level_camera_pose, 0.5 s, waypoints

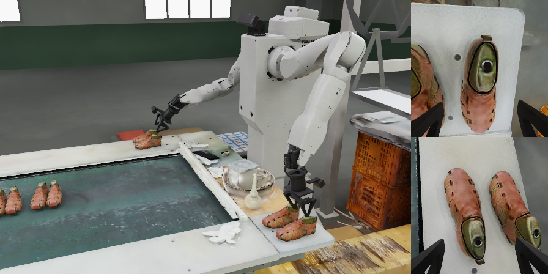R -290 739 2195, -65 76 9, -19 -28 94, 72. L 362 762 1278, 17 98 -5, 35 -10 -93, 76. Camera 865, 0 34 94, 100 0 0
R427685799435576509481472594072 L591691570517598495535490407076

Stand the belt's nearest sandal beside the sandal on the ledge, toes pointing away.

done
